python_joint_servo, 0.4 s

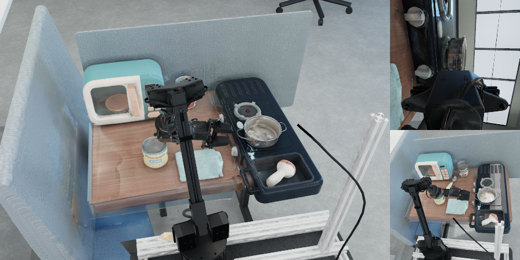R joints 7 26 30 -76 83 58, 292 -121 88, -2 -98 -19, -2 -19 98, 30. Camera -401 85 763, 73 -13 -67, -18 -98 0
arm.servo_j([0.118, 0.449, 0.520, -1.334, 1.441, 1.009])
arm.gripper.move(0.030)

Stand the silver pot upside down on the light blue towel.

arm.servo_j([0.106, 0.482, 0.514, -1.408, 1.442, 1.010])
